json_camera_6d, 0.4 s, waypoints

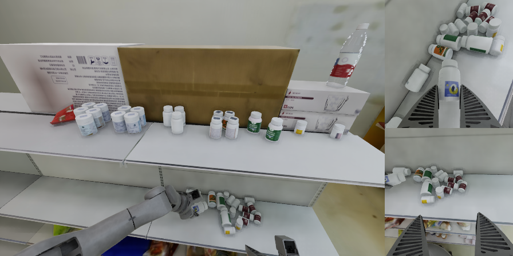R 280 481 617, -1 31 95, 100 3 1, 119. L 11 428 814, 32 54 78, 39 68 -62, 50. Base. Camera 855, 0 -87 -50
{"right": {"position": [0.280, 0.481, 0.617], "rotation": [0.022, -0.951, 0.308, 1.000, 0.026, 0.007], "gripper": 0.119}, "left": {"position": [0.011, 0.428, 0.814], "rotation": [0.863, -0.505, -0.009, 0.389, 0.677, -0.624], "gripper": 0.050}, "base": [0.000, 0.000, 0.000]}

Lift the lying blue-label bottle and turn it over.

{"right": {"position": [0.280, 0.481, 0.617], "rotation": [0.018, -0.950, 0.311, 1.000, 0.020, 0.006], "gripper": 0.119}, "left": {"position": [-0.031, 0.445, 0.797], "rotation": [0.891, -0.295, -0.346, -0.049, 0.695, -0.718], "gripper": 0.008}, "base": [0.000, 0.000, 0.001]}
